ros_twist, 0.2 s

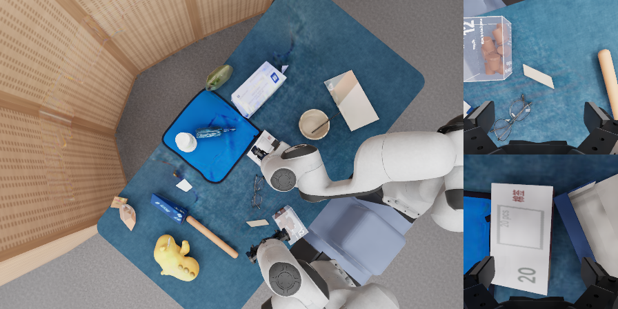R 495 28 68, 18 -17 -97, -98 -10 -16, 85. L 327 261 228, 0 0 -100, 28 96 0, 85. Camera 569 161 1167, 3 -4 -100, -76 -65 0

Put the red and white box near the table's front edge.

right_twist: {linear: {x: 0.003, y: -0.001, z: 0.000}, angular: {x: 0.00, y: 0.00, z: 0.00}}
right_gripper: {position: 0.085}
left_twist: {linear: {x: 0.000, y: 0.000, z: 0.000}, angular: {x: 0.00, y: 0.00, z: 0.00}}
left_gripper: {position: 0.085}
